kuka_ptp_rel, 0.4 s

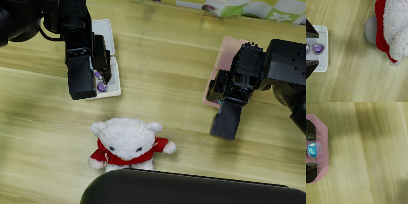R joints -22 -28 49 -83 56 -41 80, 319 -123 33, -12 2 -99, 20 98 0, 39. L joints -57 47 -91 -87 -17 -34 -72, 320 184 108, -32 -8 -94, -24 97 0, 38. Camera 157 29 920, 15 2 -99, 12 -99 0

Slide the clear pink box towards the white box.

R: PTP_REL {A1 0.11, A2 -2.39, A3 -3.05, A4 -9.00, A5 -7.65, A6 2.05, A7 9.63}
R: GRIP(38.1)
L: GRIP(38.4)
